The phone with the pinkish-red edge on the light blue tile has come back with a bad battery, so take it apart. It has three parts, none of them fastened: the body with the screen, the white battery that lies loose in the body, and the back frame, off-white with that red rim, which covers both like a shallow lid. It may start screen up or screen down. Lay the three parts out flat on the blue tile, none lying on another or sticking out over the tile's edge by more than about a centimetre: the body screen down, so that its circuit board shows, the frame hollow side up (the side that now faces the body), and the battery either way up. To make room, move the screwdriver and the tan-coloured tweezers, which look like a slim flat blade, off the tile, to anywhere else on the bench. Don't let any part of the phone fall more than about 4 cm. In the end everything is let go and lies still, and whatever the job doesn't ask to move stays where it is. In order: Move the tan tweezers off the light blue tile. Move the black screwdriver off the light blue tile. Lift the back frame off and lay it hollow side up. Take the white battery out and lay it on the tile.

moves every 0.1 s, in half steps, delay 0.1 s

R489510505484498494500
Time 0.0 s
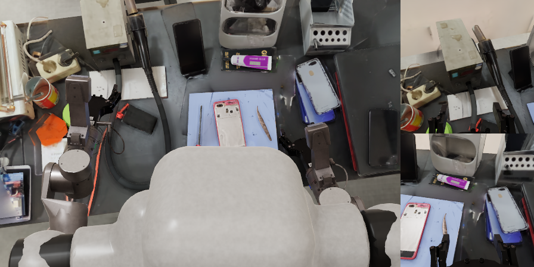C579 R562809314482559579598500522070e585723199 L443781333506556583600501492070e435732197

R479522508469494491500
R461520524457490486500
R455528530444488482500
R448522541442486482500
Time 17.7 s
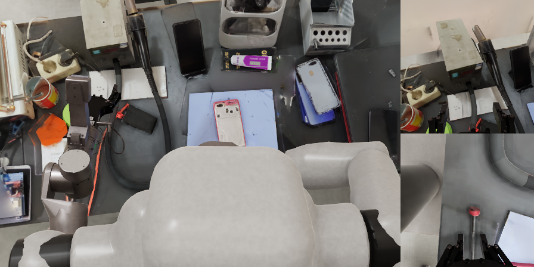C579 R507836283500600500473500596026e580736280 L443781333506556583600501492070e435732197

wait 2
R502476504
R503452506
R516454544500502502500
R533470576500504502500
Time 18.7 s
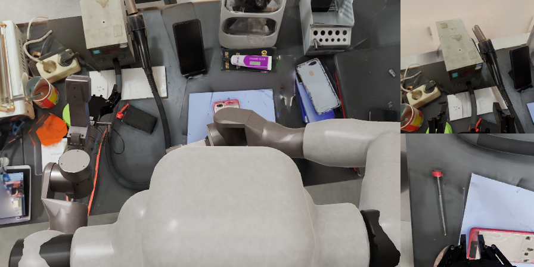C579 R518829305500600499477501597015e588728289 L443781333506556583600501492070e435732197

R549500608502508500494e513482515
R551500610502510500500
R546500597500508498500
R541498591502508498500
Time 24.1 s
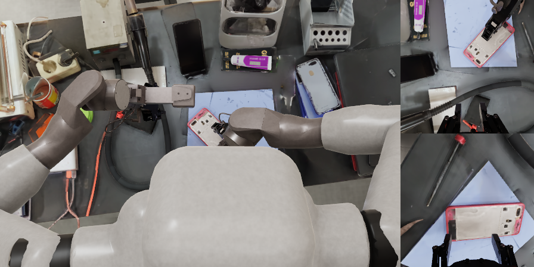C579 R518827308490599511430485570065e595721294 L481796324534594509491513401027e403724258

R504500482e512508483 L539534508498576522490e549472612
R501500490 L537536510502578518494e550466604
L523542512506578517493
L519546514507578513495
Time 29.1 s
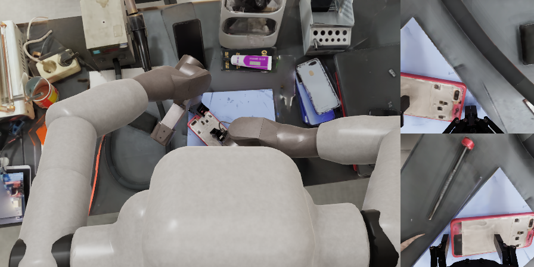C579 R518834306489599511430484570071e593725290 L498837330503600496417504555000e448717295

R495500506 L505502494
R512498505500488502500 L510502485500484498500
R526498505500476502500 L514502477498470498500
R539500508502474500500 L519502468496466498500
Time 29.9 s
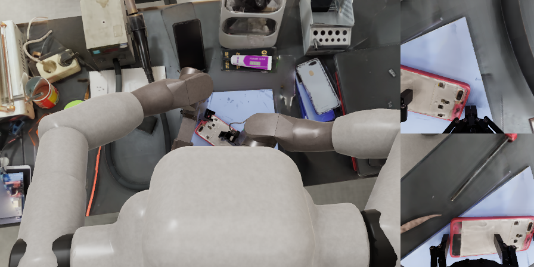C579 R527834306485599508414483548071e600719292 L501837324504600499402504522000e443724290

R534498505502474502500 L526502464498466498500e491532467
R534498505500472500500 L530502461496464496500
R531498507502472502500 L528500461496466498500
R531498509502474502500 L528500465498466498500
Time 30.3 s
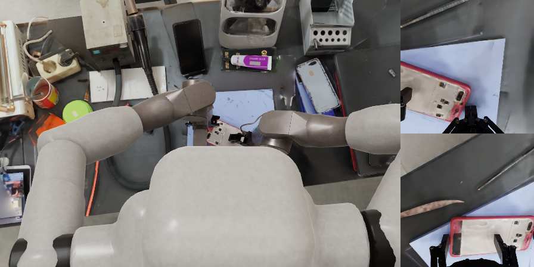C579 R533834306482598505406481529071e604714293 L505837319503600499400503496000e441729284

R531498509502474500500 L532498461498466496500
R529496511502474502500 L530500461496466498500
R529498509502474502500 L532500461496466498500
R529498509502474502500 L536498465498468496500
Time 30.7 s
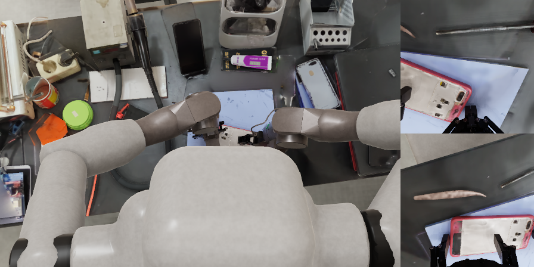C579 R540834307480598502402480510071e607711294 L509837313503600500404503471000e442732279

R523498506500478502500e512490497 L533496467498472496500
R518498506500484500500e508494497 L529496473498480498500
R512500505502488500500 L524498478498484498500
R508500503500490502500 L520498482498486498500
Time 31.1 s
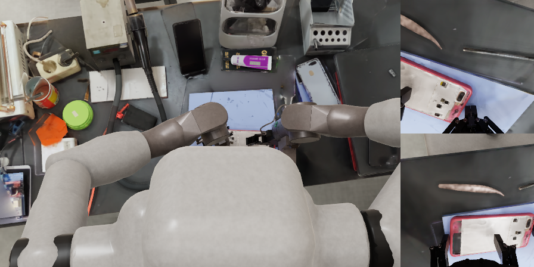C579 R544834307480598499402480497071e609709294 L513838308504600501411504455000e443735276

R506498503500492502500 L518496486498490496500
R504496504500496504500 L515496491e501496508
R502496500499500508500 L511498495e501492512
R500502502499500508500 L506496503
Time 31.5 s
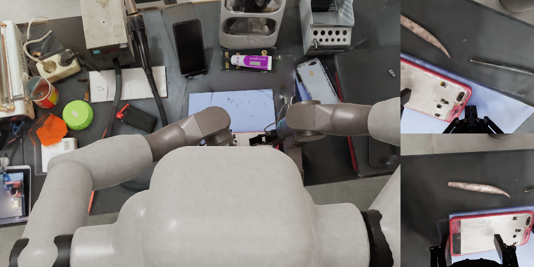C579 R546834308477597498403477494071e610708294 L515838306505600500413504451000e443735275

R502506500 L504496502
R500508498 L504496500
R498510496 L504498500
R496506496
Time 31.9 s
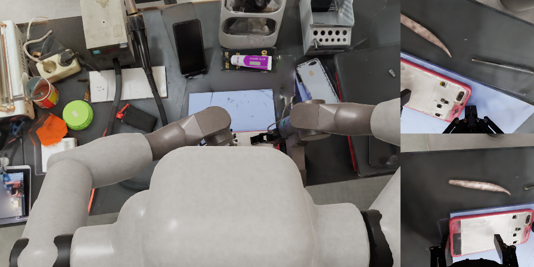C579 R546835308476597498403476494071e610708293 L515837306505600500413505452000e443735276

R498502496
R498502496
R498502496
R498502496
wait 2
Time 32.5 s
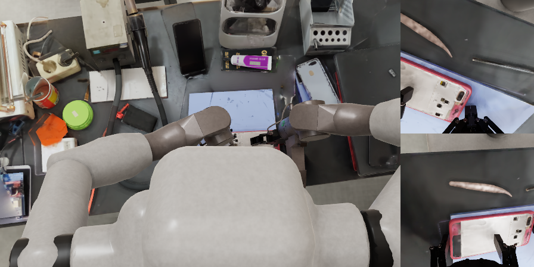C579 R546835308476597498403476493071e610708293 L515837306506600500413505452000e443735276

hold
R496500500
R494498499
R494498499
R492498499
R492494499
R492490499
R494488501 Le501492512
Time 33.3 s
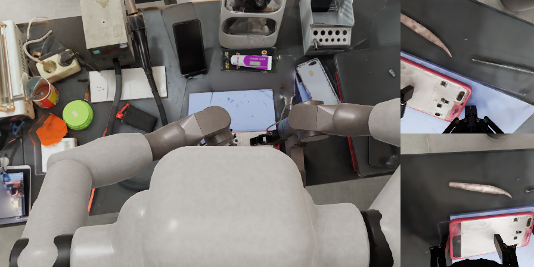C579 R546835307477597498403476493071e610708293 L515837306505600500413505451000e443735276

R494486503 Le501492512
R490480503501500514500 L498498502
R488474501500500524500 L494500497
R492472501497500530500 L496500496
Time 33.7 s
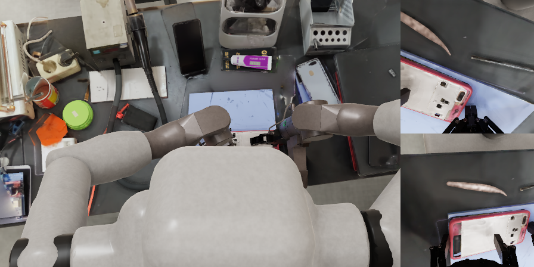C579 R545832308469595498405469493071e613706292 L514837307505600501413505451000e443734277

R492474501497500534500 L498500498
R497476506498502536500 L502498498
R500476502498502538500 L504498498
R502476498496502538500 L504498498
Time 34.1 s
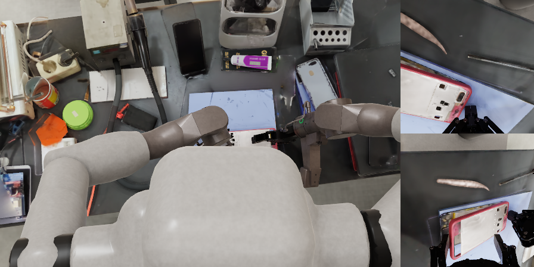C579 R542826308443582496418443494071e617705288 L514837307506600501413506452000e442734277

R516484502497502532500 L494500497e499490514
R520484504499502530490 L492502499e497490514
R516482502499502530490 L490502503
R512482501498500524480 L490502499
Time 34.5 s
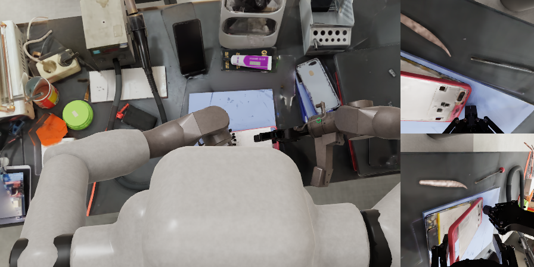C579 R543820308424564495436423495062e617706286 L514837306506600500413506452000e442733278

R506484501498500518485 L492502499
R502490502499500510491 L496500500
R502494500500500502484
R498492502500500500485e509498491
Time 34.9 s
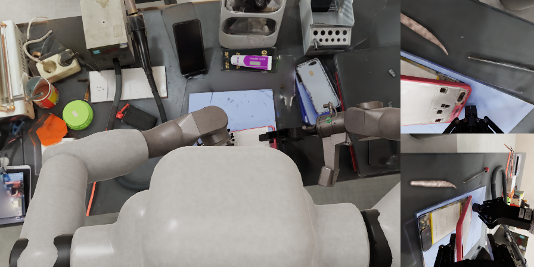C579 R543818307418557494443418496042e617707286 L514837306506600500413505452000e441733278

R498490504500502500491
R497492506502502500484
R498496502500500498485
R500502504500500498473
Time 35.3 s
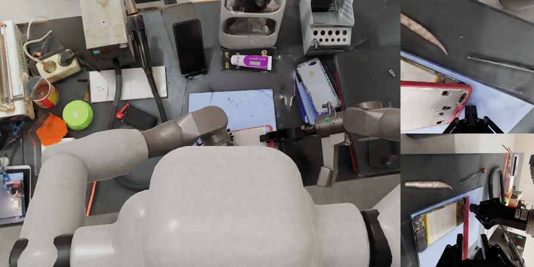C579 R542817307418557493443418496020e618707285 L513837306506600500413505452000e441733279

R503506508502502500481 Le503492510
R503508508502502500492 Le503492510
R503506506502502498495
R501502506500500498495
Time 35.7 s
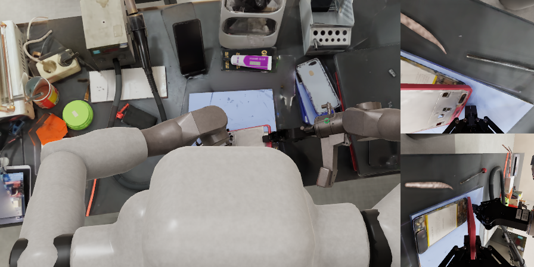C579 R542817307418557494444418496007e617708285 L513837307505600500413505452000e441732280

R502502504500500498495
R502502504
R504502504
R502502504
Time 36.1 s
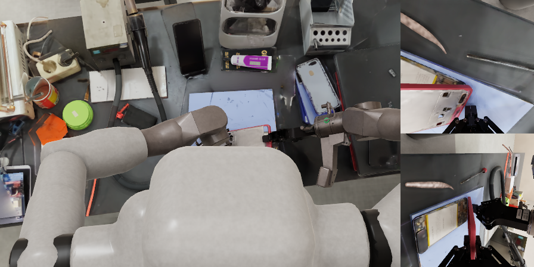C579 R542817307418557494443418496007e617708285 L513837307505600500413505451000e441732280

R502502504
hold
R502484504500512500494 L480488498
R501470506500522500494 L458476496
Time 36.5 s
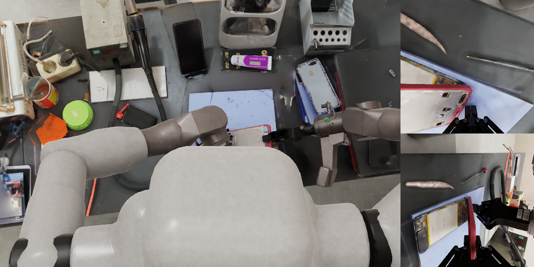C579 R542817308418557495443418497007e618707284 L513836306506600500413505452000e439731280

R499458506498528502494 L426466499
R495454506494530501494 L412458499
R493454509475542506494 L402452498
R493456511461552510494 L398450498
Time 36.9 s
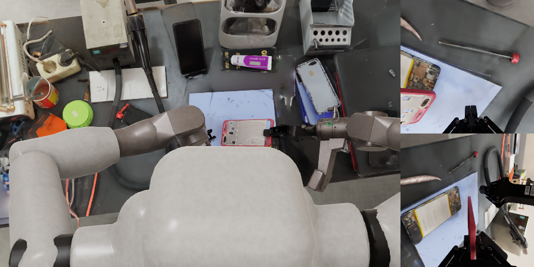C579 R541809311420558513445419519007e625702278 L497828304506600500413505452000e423726279

R493466511450552513494 L396450497500500502514e407446489
R491474513444554514494 L398450500502500502507e413440485
R490484519438552516494 L407454501502500502513
R488490519434550519494 L416460498500498502508
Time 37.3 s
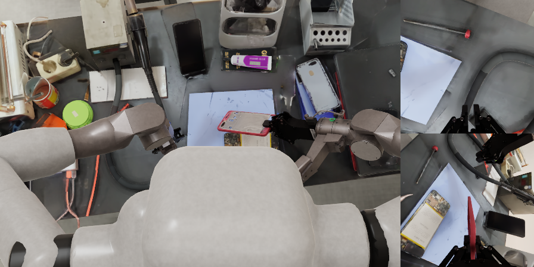C579 R540804314421558520470435569007e628700275 L478818303506600500412505452009e405716275

R489496525432554521494e497514492 L420462498500498502520
R489498525429556523494e497516492 L420462500502500500515
R489498525425558523495 L421462502502500500522
R491498525423558522495 L420462500502498502515
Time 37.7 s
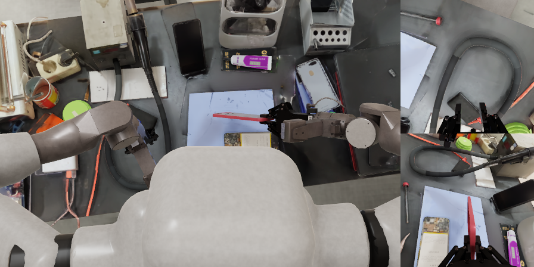C579 R538804319421558522507474596007e627701274 L465812302506600500412505452031e395708269

R489496527425558523495 L422460500502498502522
R491500527425560523495 L420460500500498502515
R491500525425558523495 L427464503500498500518
R492500523428556521495 L435468504502498500512
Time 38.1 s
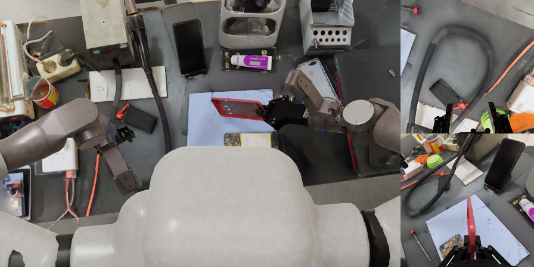C579 R536803325421557523551541576007e626703275 L449803301506600499412505452059e386698260

R494502523432552519495e495520489 L450478501502498502511
R492504519434548521495e493522489 L462484500502500502506
R496516518438542518495 L480490502
R499528514442532514495 L489496505
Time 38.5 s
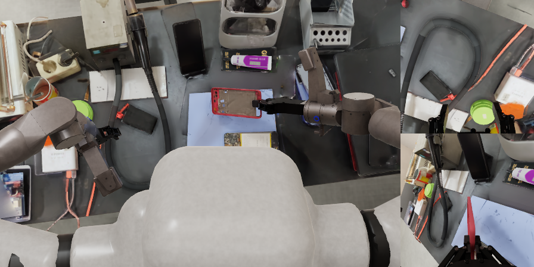C579 R534804328421557522561576524007e624707275 L442800301506600500412505452070e383693255

R499534514451520511495 L496498504
R499540512455512508495 L496500504
R501540514474500501495 L494500503
R501540512492490499495 L494500503
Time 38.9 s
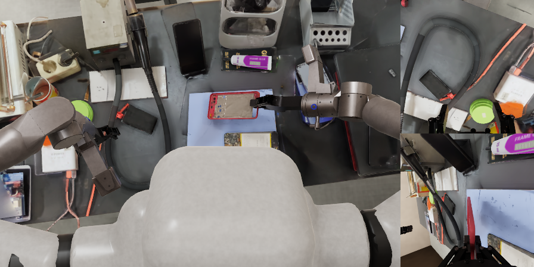C579 R533811330418557510556582494007e618713279 L442800301506600500412505452070e383693255

R504536504498488498495 L494500503
R504534500498488498495 L496500502
R506522501498492498514
R506516503500498496505
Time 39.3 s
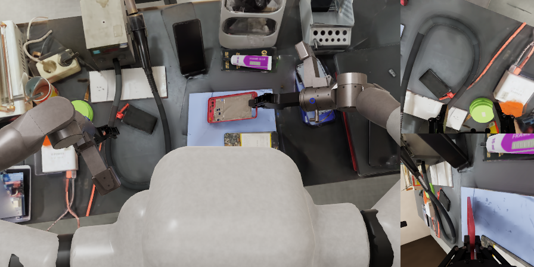C579 R533816330417556503556583497008e612717283 L441800301506600501412505452070e382693255

R510514501500500502514e493514493
R514516497499500506509
R516524498499502506520
R516530498501500506515
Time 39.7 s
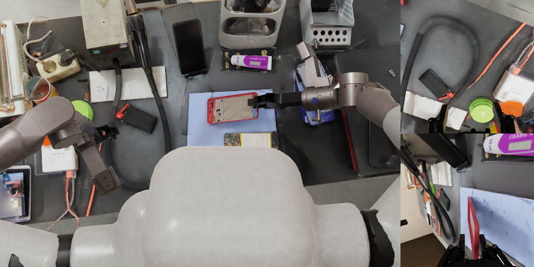C579 R535818331415552503552585498027e609719283 L441800301506600500412505452070e382693255

R511536495500500500521
R511542495499500494514
R505540494499500490513
R502542496500500484507
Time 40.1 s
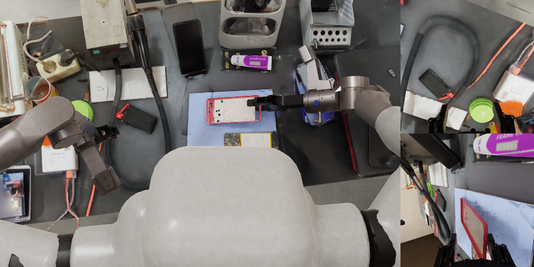C579 R536825331416553503553584498050e605722284 L441800301506600500412505452070e382693255

R503528494498500478500
R504514496499500474500
R508504501499500466500
R510504503498500456500
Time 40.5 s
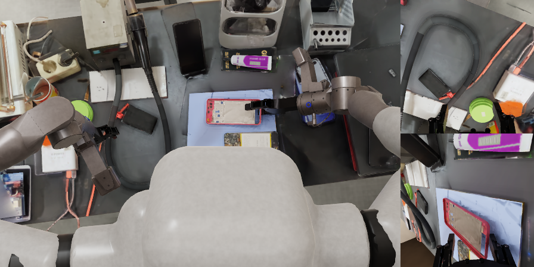C579 R537830330429570503570571497053e607721284 L441800301506600501412505452070e382693255

R510502501499500454500
R512502501498498456500
R516504502500498458500e496504500
R518504504500500460500e488510501
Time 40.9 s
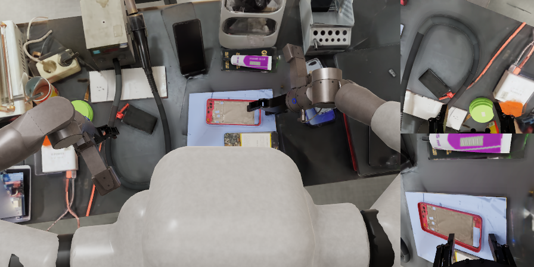C579 R541832330453588501588547496053e609718284 L441800301506600501412505452070e382693255

R504502496498500478500
R496498496
hold
R504500500
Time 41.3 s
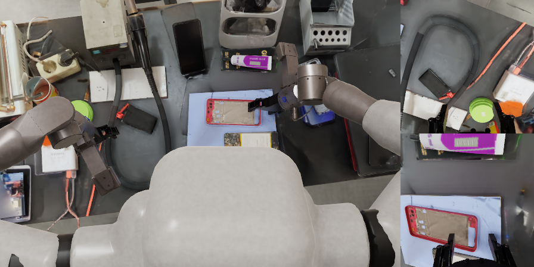C579 R541832330465594501594535497053e608719285 L441800301506600501412505452070e382693255

R504500500
R506500501
R504500500
hold
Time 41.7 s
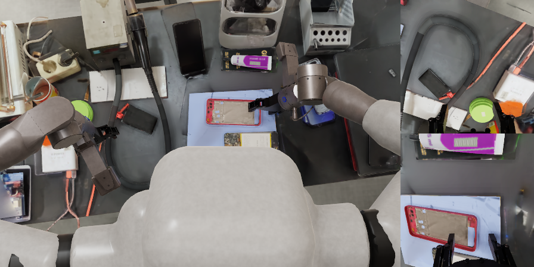C579 R542832330466594501594534497053e608719285 L441800301506600501412505452070e382693255

hold
hold
R500478496502492498500
R499456492504484498500
R496464481509460495500
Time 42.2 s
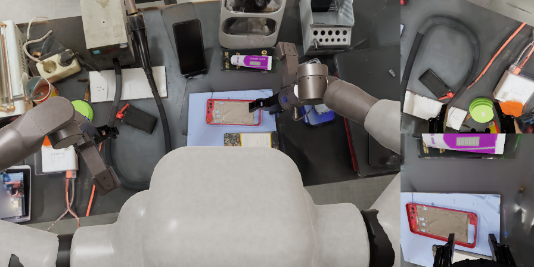C579 R541827329466594500594534502053e609718285 L441800301506600501412505452070e382693255

R497482470511440489500
R492494461509434487506
R494500463509432489506
R490504463511432489507
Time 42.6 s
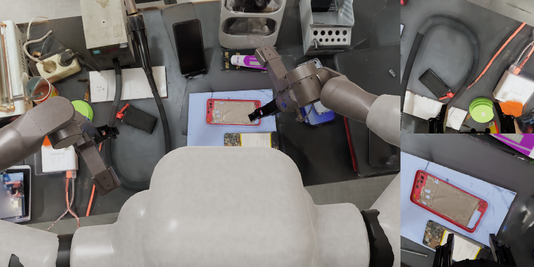C579 R541825323476597494585524547058e610714288 L441800301506600501412505452070e382693255

R492504463511432487500e486496519
R490502461509432489505e484496520
R490502461509432489500
R494504461511432487500
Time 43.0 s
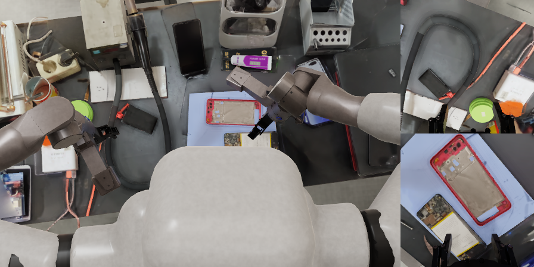C579 R541826316488599494553512584064e606712293 L441800301506600501412505452070e382693255

R492504461511432489500
R494502463509436489505
R495502467507442489505
R494502477505458492500
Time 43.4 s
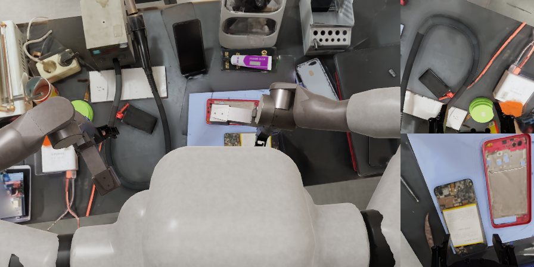C579 R539827309498600498511502599069e602709299 L441800301506600501412505452070e382693255

R498502484505472494500
R501500492502486496500
R501500494
hold
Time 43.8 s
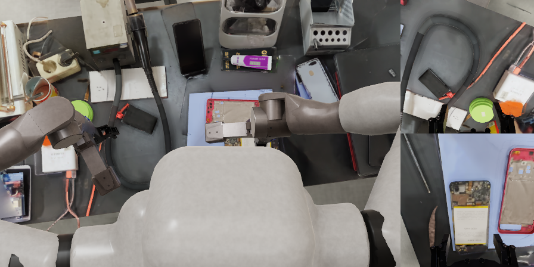C579 R539827307500600500499500600069e599708302 L441800301506600501412505452070e382693255

hold
hold
hold
hold
hold
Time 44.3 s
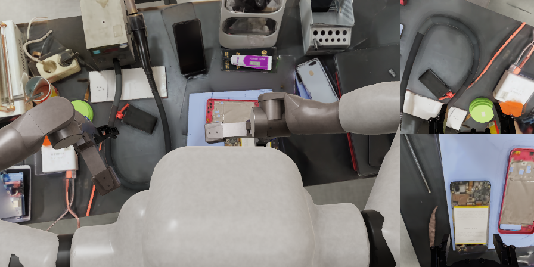C579 R539827307500600499499501600069e598708302 L441800301506600501412505452070e382693255

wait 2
R498518502
R498534502
R498538496
R501534494
R500524496
